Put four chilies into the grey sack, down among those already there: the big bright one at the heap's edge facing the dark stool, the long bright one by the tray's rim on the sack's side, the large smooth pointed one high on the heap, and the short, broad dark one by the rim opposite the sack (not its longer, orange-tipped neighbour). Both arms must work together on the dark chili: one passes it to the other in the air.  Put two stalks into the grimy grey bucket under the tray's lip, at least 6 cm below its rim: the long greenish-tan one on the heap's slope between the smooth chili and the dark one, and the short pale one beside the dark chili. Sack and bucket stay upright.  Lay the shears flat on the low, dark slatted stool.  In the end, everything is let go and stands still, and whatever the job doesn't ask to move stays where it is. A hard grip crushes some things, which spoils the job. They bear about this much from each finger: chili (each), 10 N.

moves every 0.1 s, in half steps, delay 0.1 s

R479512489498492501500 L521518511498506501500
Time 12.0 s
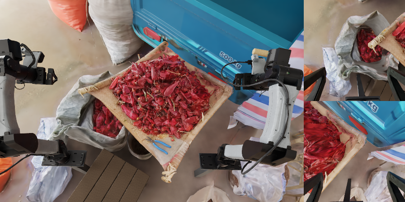C561 R607660358503586552600497498098 L384663361502588548600499497098

R457526477496486501500 L544534522498512501500
R443532468494480502500 L561546531498518501500
R437526464496478501500 L563546532498516501500
R435526464498478501500 L563546532496516501500
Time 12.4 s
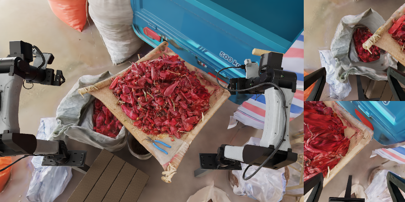C561 R600666354498588547600498508098 L393670366507588546599499487098

R454520474498486501500 L545534524498510501500
R456522474498488501500 L543536523498510501500
R451526471497486503500 L548538527499510503500
R442532464496482501500 L561546531499514503500
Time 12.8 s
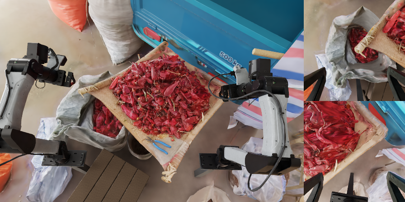C561 R590671349491589544598500519098 L402676370510589545598500478098

R458522473498488501500 L545538524496510501500
R458524473498488501500 L544538522496510501490
R453530471496486501500 L551540528501512502490
R443536462494480502500 L562550530499514503495
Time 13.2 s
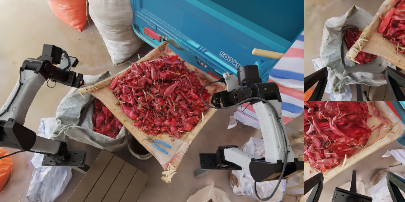C561 R581676344485591540595502530098 L410683375513589543596500470089

R440536460496480501500 L561554526496514501477
R439538461497480503500 L557550526496514501477
R441538462496482501500 L554546525499514503490
R443538462494484502495 L553544523499512503481
